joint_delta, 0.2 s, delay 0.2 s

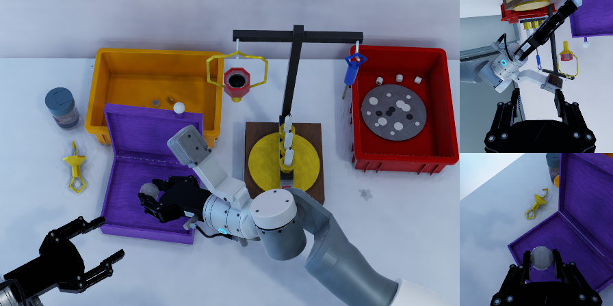R joints 48 3 -60 -78 57 40 -7, 489 230 111, 38 75 -53, 79 -57 -23, 30. L joints -92 104 116 -109 117 24 41, 370 273 221, 58 -79 -18, 81 56 18, 48. Camera 97 94 1056, 44 1 -90, 3 -100 0

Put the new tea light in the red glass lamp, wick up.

R442554570423560503481493 L500500500500500500500501
